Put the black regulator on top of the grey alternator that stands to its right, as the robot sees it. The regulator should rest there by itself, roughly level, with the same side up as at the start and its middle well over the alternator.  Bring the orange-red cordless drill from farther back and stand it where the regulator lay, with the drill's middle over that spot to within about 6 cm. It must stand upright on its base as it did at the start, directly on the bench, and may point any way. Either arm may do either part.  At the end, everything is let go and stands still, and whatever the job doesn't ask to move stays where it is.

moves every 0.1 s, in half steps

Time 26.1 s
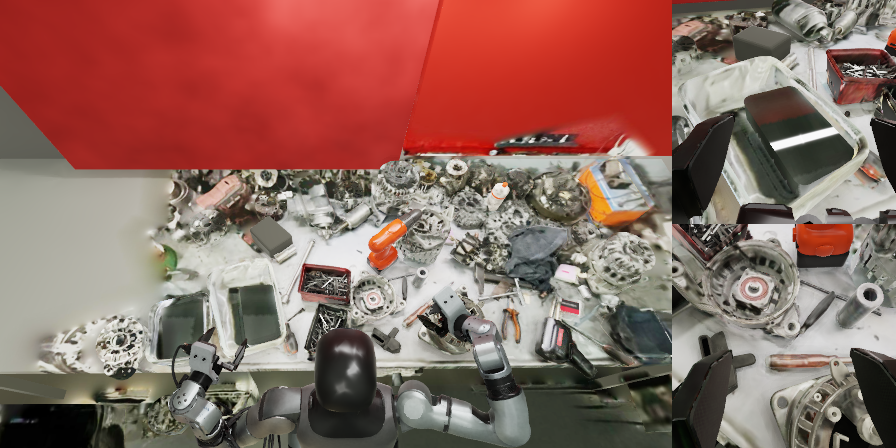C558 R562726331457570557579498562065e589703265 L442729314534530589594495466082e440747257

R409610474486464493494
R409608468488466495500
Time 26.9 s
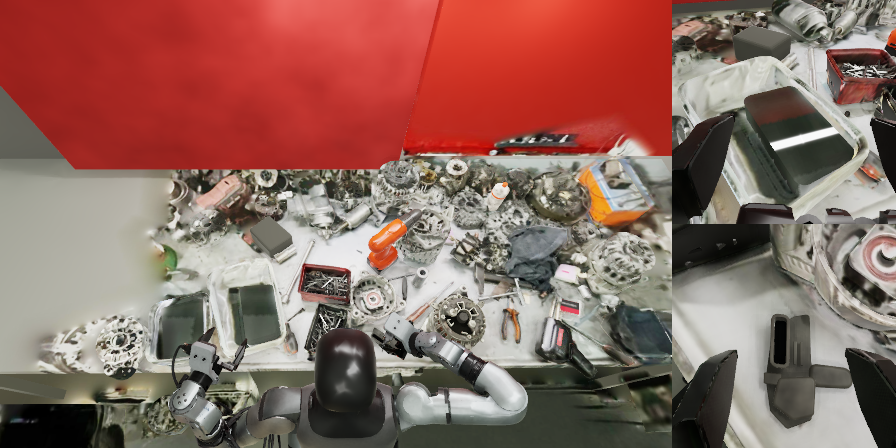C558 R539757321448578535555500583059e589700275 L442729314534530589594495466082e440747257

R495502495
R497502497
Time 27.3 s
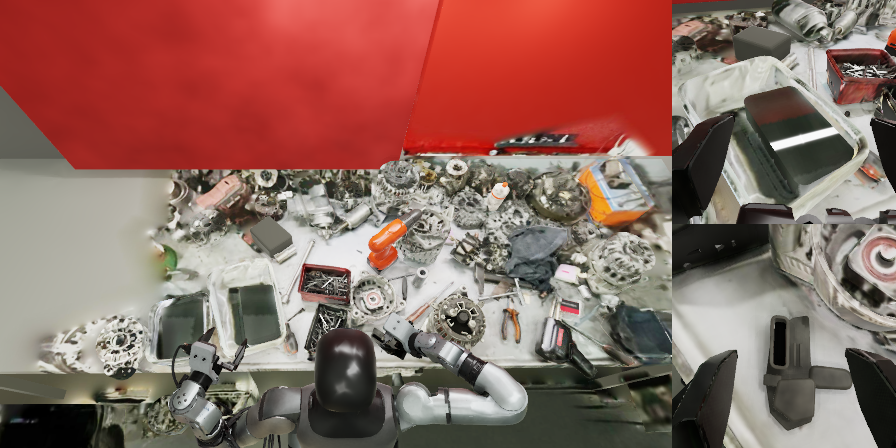C558 R539757321448577536556499583059e589700275 L442729314534530589594495466082e440747257

R497500497
hold
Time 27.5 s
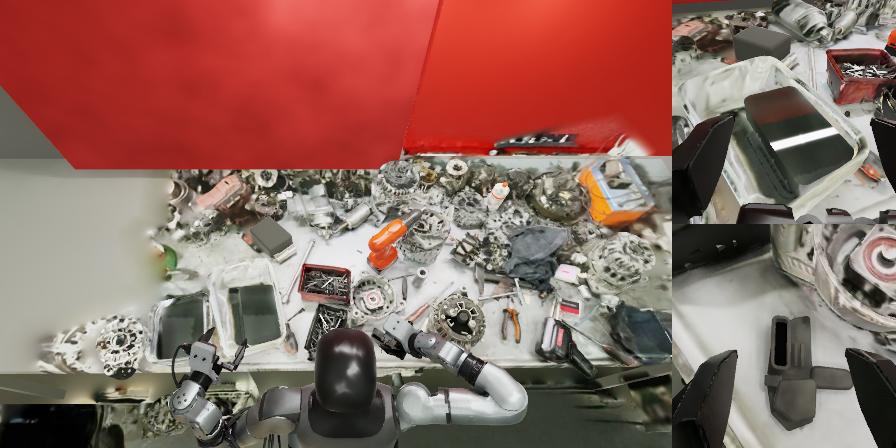C558 R539757321448577536556499583059e589700275 L442729314534530589594495466082e440747257

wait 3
R498508500500500500492
R494516501500502500492
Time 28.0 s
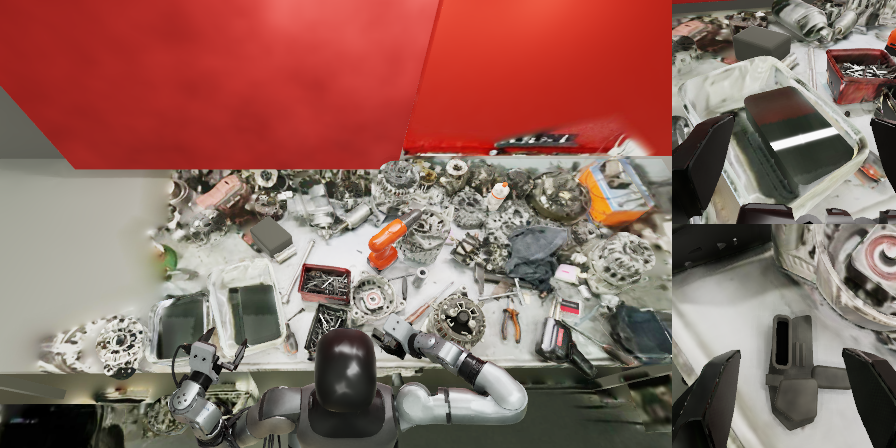C558 R539758321448577536556499583056e589700276 L442729314534530589594495466082e440747257

R490526502500502502485
R489532505500502502489
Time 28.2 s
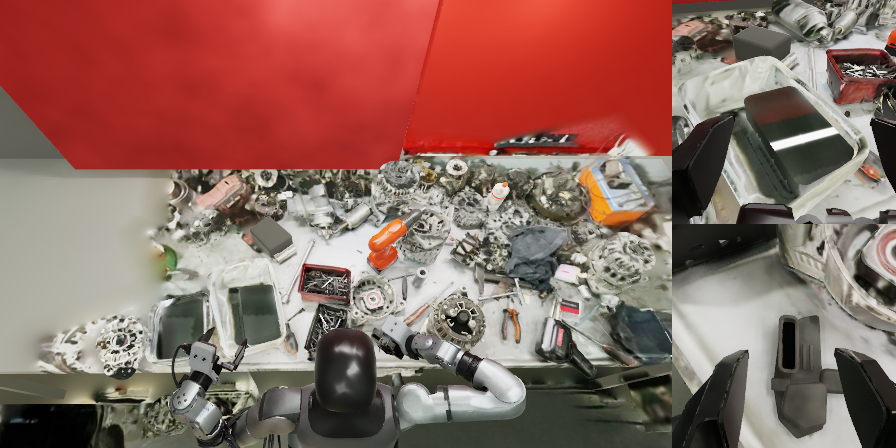C558 R537761320447578535556501583044e589700279 L442729314534530589594495466082e440747257

R491536506502502501488
R494538508502502500493
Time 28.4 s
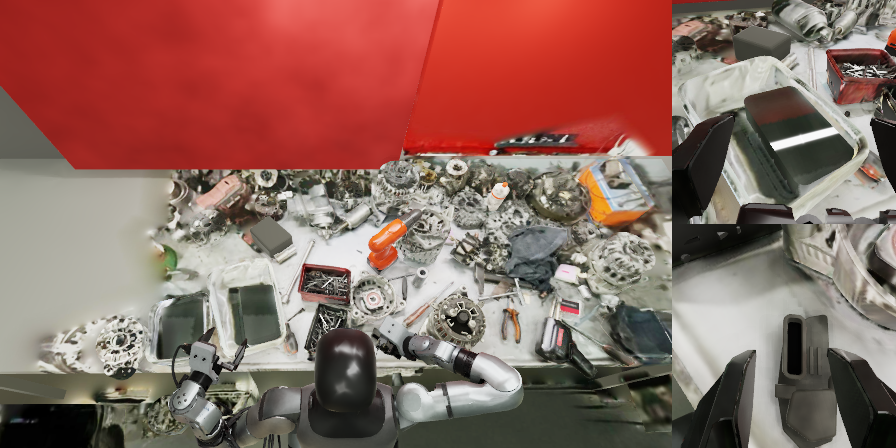C558 R536764320447578534556501583038e589700282 L442729314534530589594495466082e440747257

R498534507504502499495
R500532506
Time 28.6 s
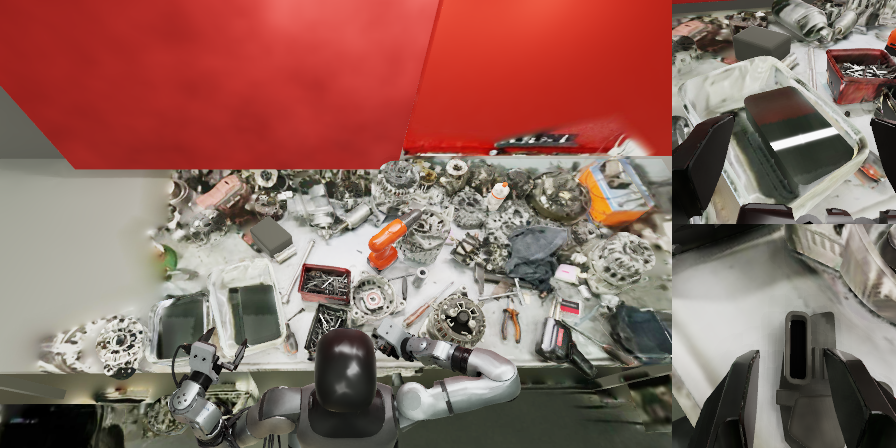C558 R536768320448578534556501583034e588701286 L442729314534530589594495466082e440747257

R501524506
R500518506
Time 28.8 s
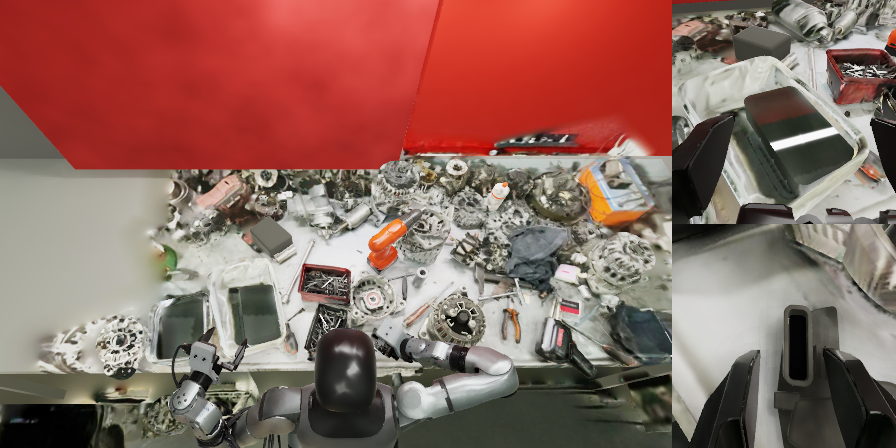C558 R536770321448578535556500583034e588702288 L442729314534530589594495466082e440747257

R500508506
R501504504
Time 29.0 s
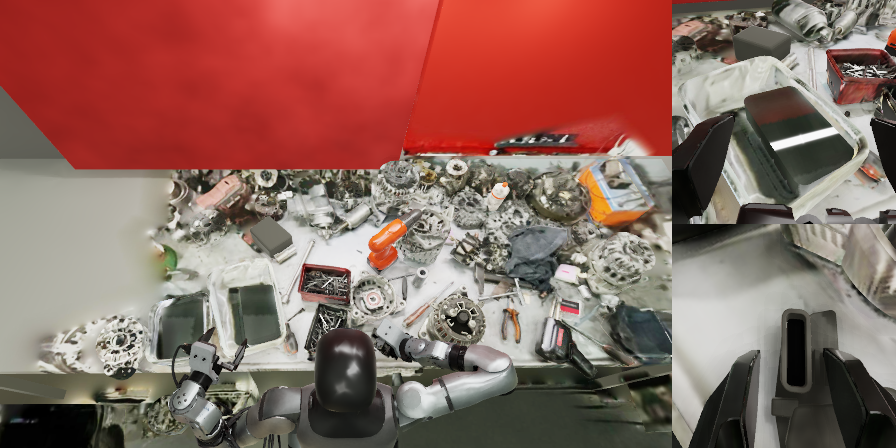C558 R535771321447577536556500583034e588702289 L442729314534530589594495466082e440747257

R504502501500500500472
R502502500500500500473
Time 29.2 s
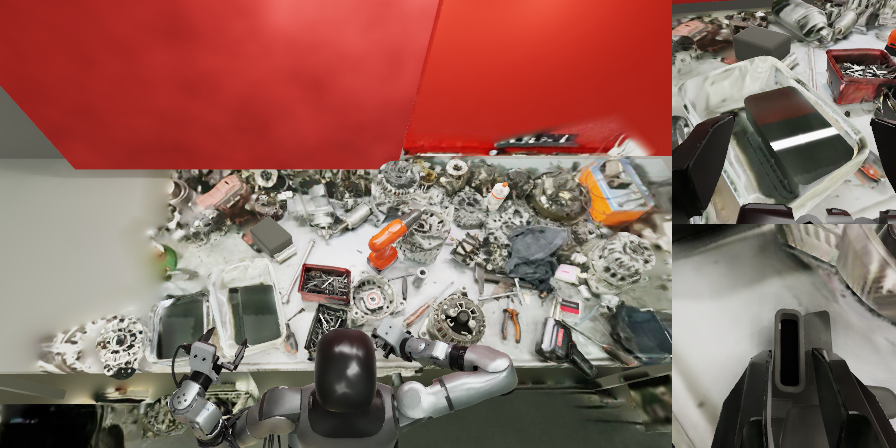C558 R536771322448577537557499582021e588702289 L442729314534530589594495466082e440747257

R501502496498498500486
R503504497500500498492
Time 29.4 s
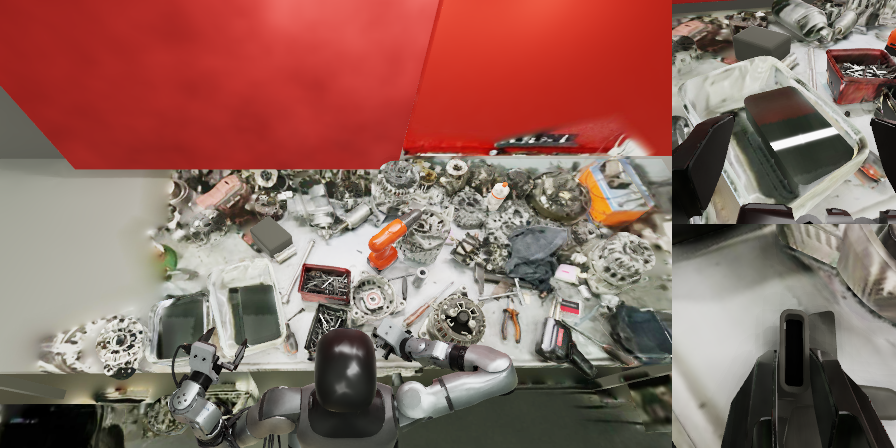C558 R535771322447577537557499582015e588702289 L442729314534530589594495466082e440747257

R503504497500500498491
R503504497500500498491
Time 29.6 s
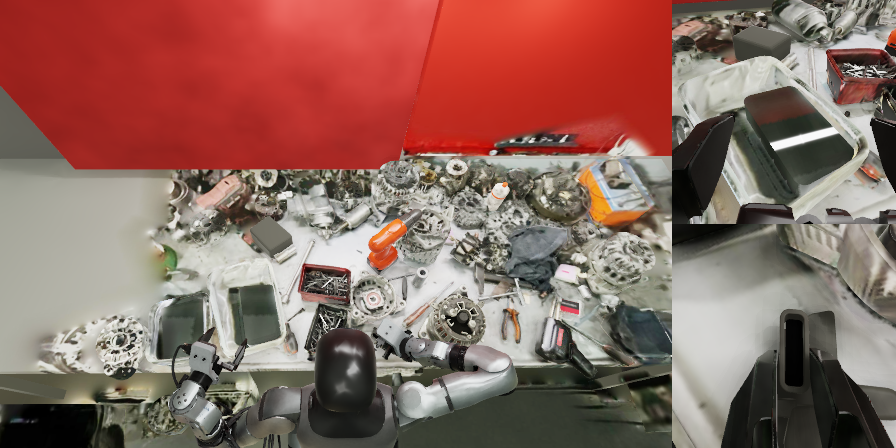C558 R535770322447576537556499583015e588702289 L442729314534530589594495466082e440747257

R501504496
R501504496
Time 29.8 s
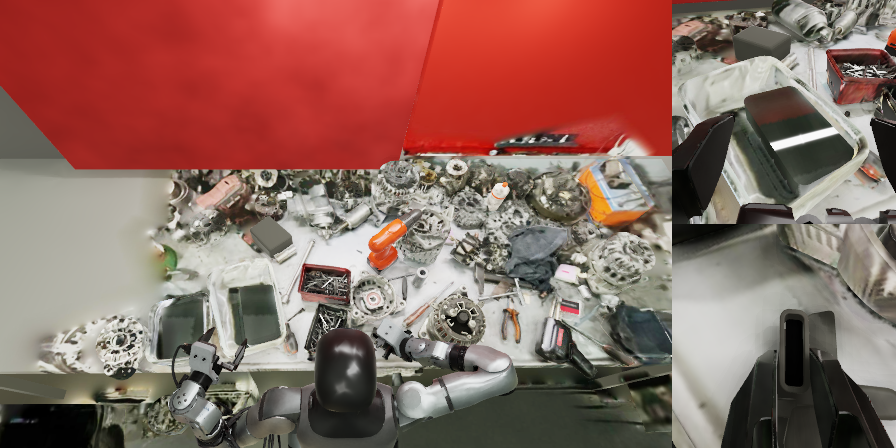C558 R535770322447576537556499583015e588702289 L442729314534530589594495466082e440747257

R503504495
R503504497
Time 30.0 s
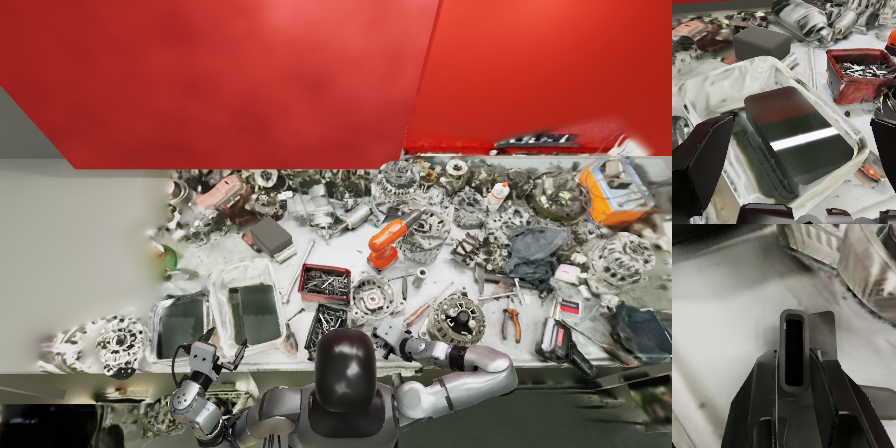C558 R535770322447576537556499583015e588702289 L442729314534530589594495466082e440747257

R501504498
R501502498
R501502498
hold
R501486498
R502470500
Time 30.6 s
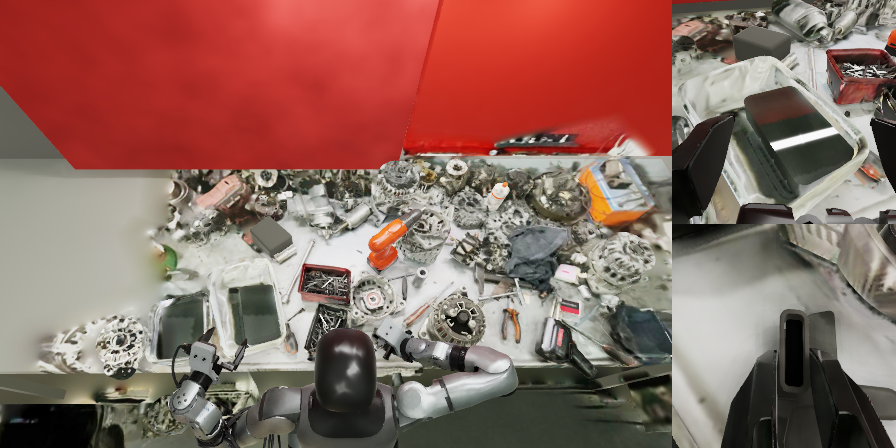C558 R537770321449578536557499582015e588701287 L442729314534530589594495466082e440747257

R507434504
R503402512503502505490
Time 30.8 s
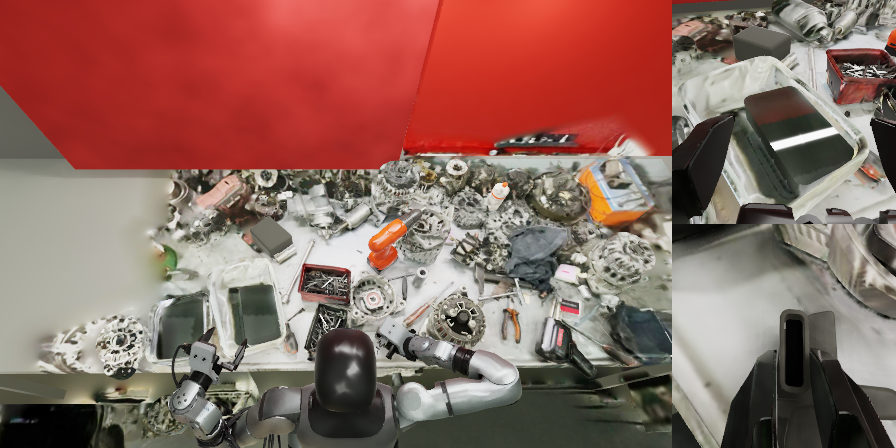C558 R538767321450579535557499582015e589700284 L442729314534530589594495466082e440747257

R517378516503504505490
R526372512499502504490
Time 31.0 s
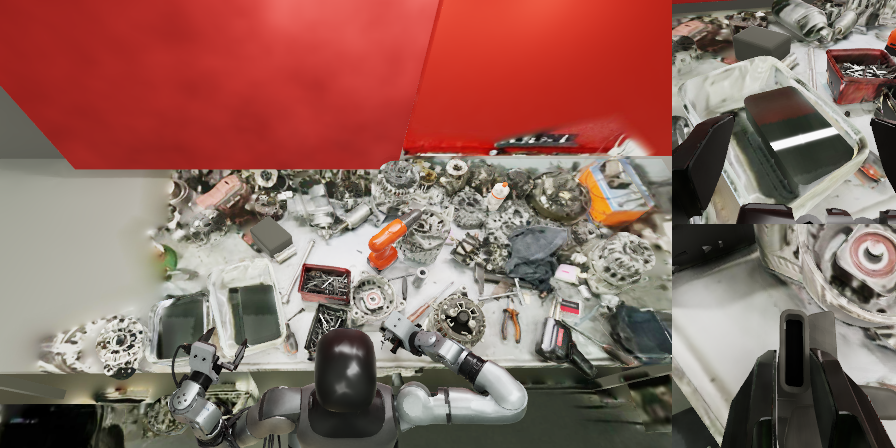C558 R540757323450578538559499581015e589700276 L442729314534530589594495466082e440747257

R537362517500506502490
R545354523500508502490
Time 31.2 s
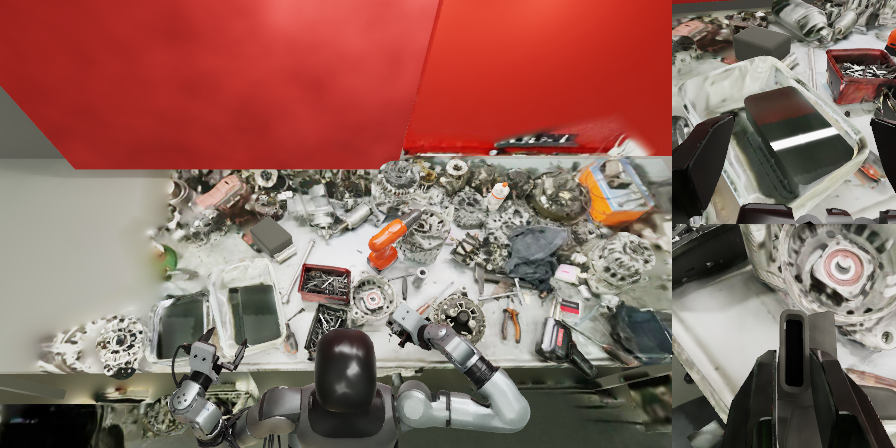C558 R544743324451579537560500580015e589701272 L442729314534530589594495466082e440747257

R556362525503512503490
R567372528505514505490
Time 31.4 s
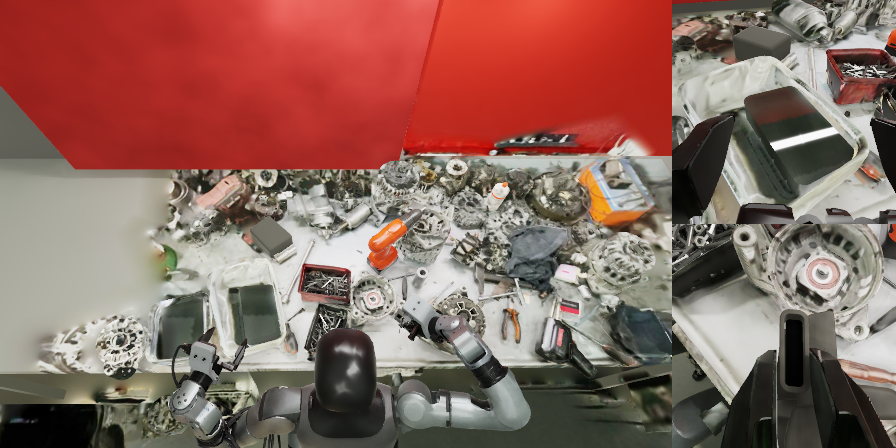C558 R549733325451579536563503578015e589700272 L442729314534530589594495466082e440747257

R594400530509520502490
R613422531513524501490
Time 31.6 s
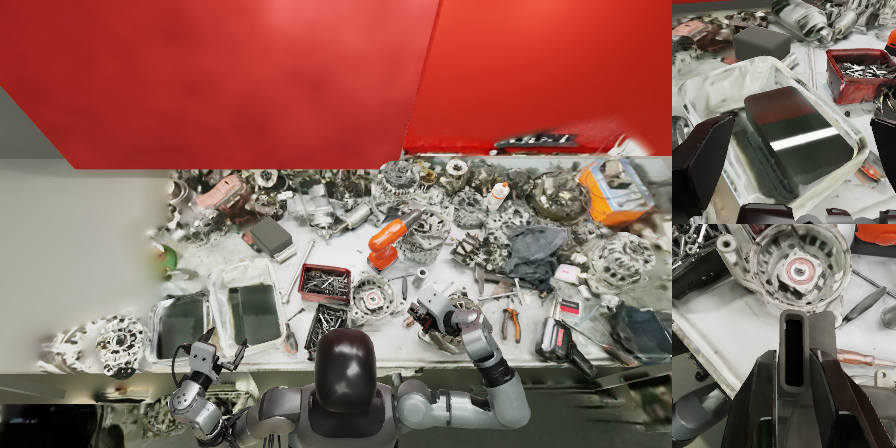C558 R554727326452579538566504575015e589700272 L442729314534530589594495466082e440747257

R633452528512526499490
R643468527512526497490
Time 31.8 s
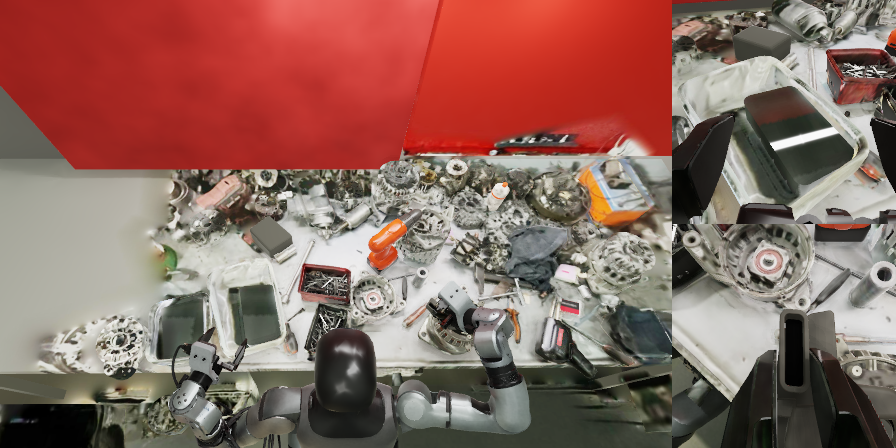C558 R569723328456578544574505567015e589701270 L442729314534530589594495466082e440747257

R632484524511522495490
R614496518511518495490
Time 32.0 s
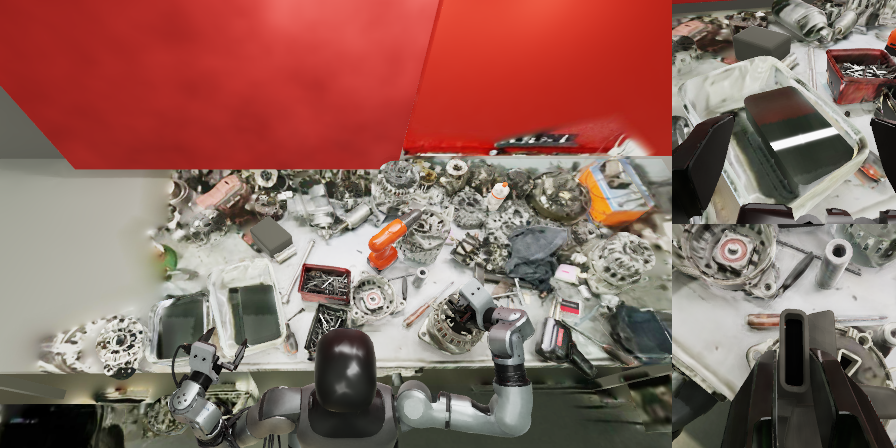C558 R578723330459578547578504562015e589701269 L442729314534530589594495466082e440747257

R577506511510510498490
R550512508510506498490
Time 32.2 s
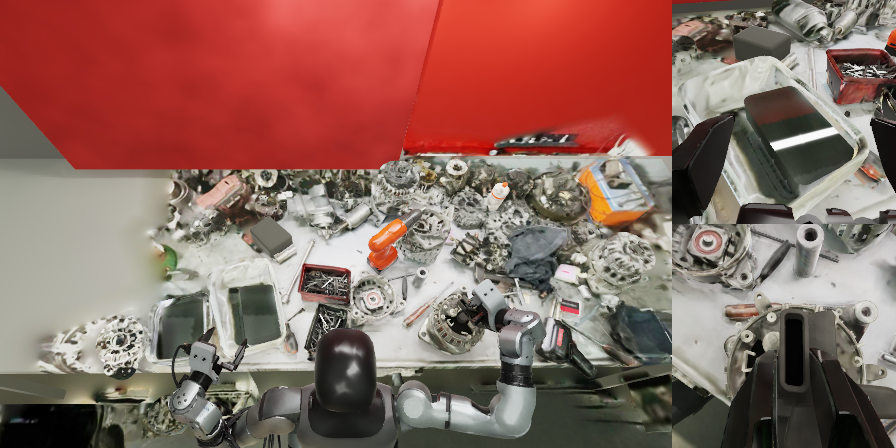C558 R587725330462578550582503558015e589701269 L442729314534530589594495466082e440747257

R522504505508500498490
R508494506508498498490
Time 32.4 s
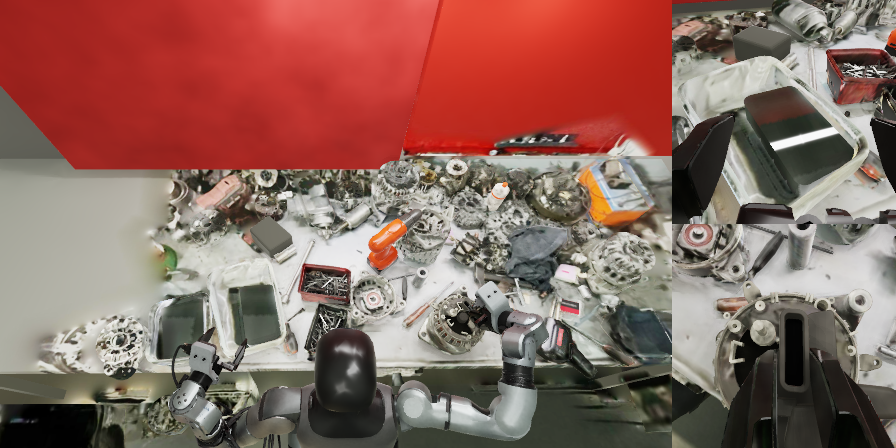C558 R589727330463578550582503557015e589702268 L442729314534530589594495466082e440747257

R500486508508496498490
R498486507508496498490
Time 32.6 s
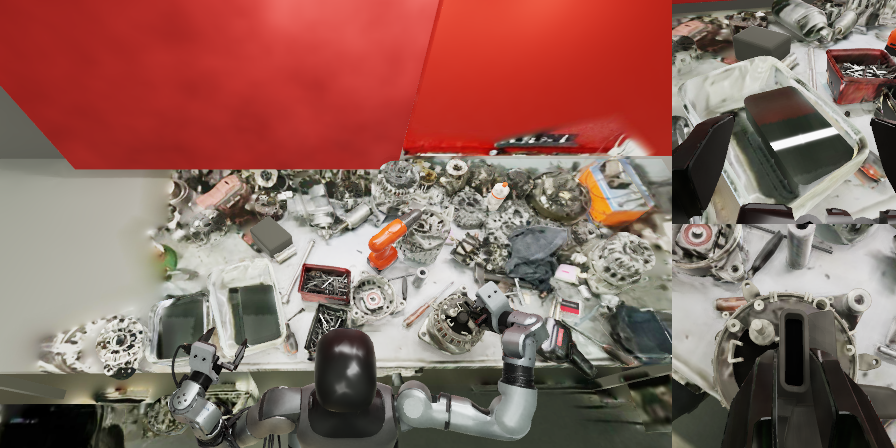C558 R589727330463578550582503556015e589702268 L442729314534530589594495466082e440747257

R498486507508496498490
R498486507508496498490
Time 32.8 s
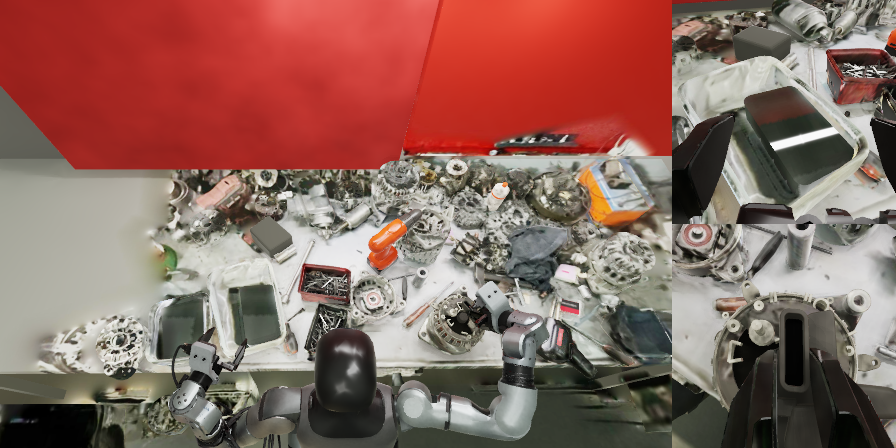C558 R589727330463578550582502557015e589702268 L442729314534530589594495466082e440747257

R498488507508498498490
R499490504506498499490
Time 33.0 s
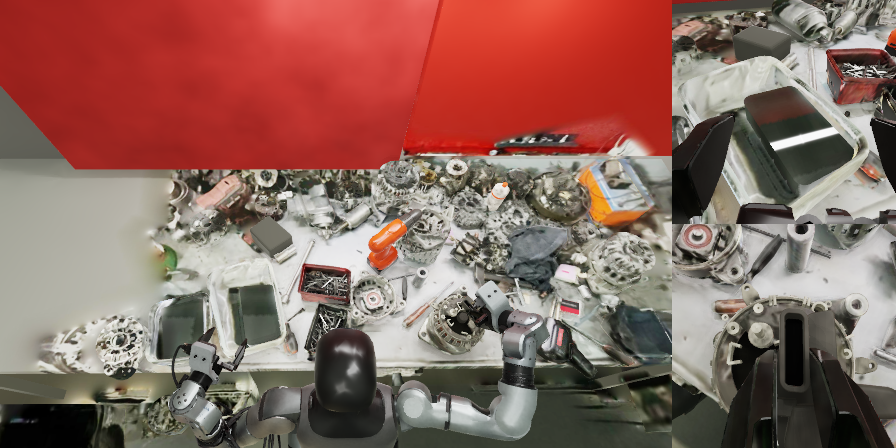C558 R589726331463578551582501557015e589702268 L442729314534530589594495466082e440747257

R499492502
R499496502
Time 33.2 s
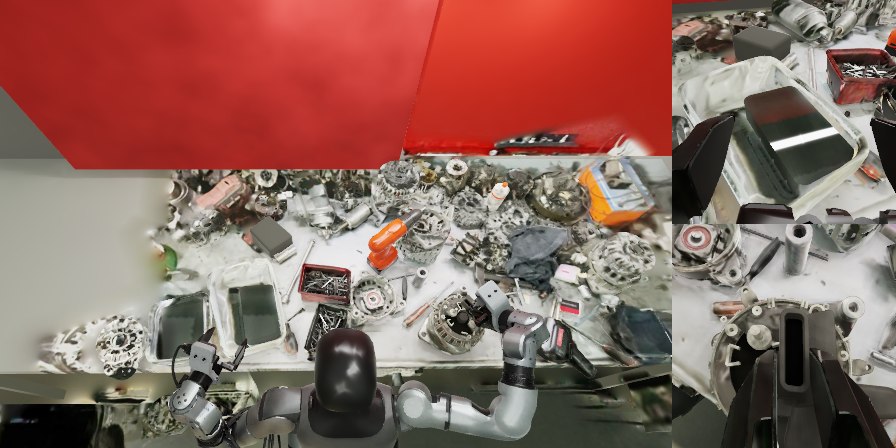C558 R589725331464577552582500558015e589702268 L442729314534530589594495466082e440747257

hold
hold
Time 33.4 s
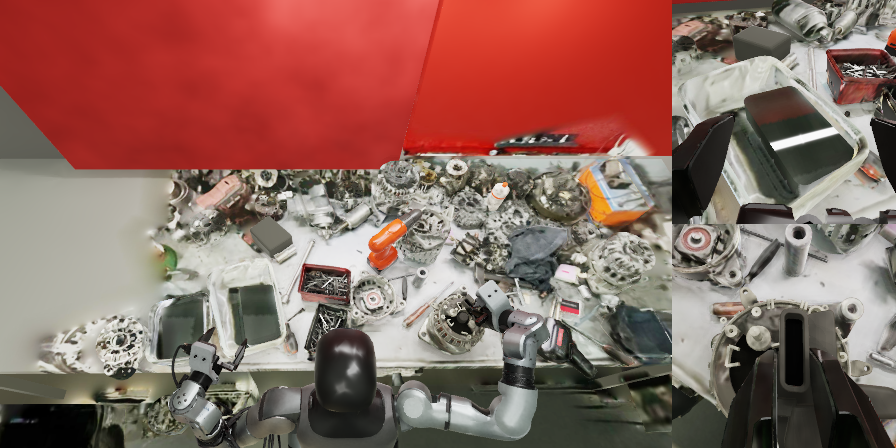C558 R589725331463577552582500558015e589702268 L442729314534530589594495466082e440747257

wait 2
R500510500
R500520500
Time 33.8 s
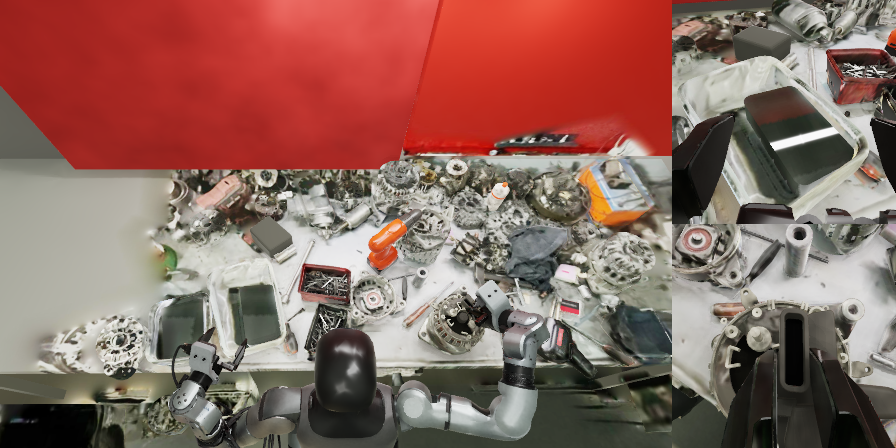C558 R589725331463577552581500558015e589702268 L442729314534530589594495466082e440747257

R500532498
R498540499
